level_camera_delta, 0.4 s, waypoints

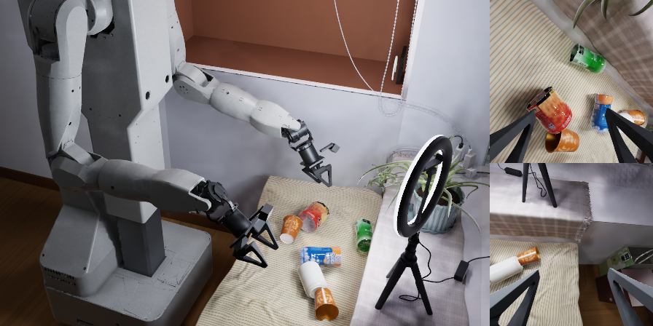R 62 996 1034, 72 59 -38, -36 -15 -92, 89. L 278 1137 1546, 49 82 -30, 21 -44 -87, 89. Base. Camera 1323, 0 56 83, 100 0 0

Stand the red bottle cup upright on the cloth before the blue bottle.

R500500500500500500501 L478542500483472542499
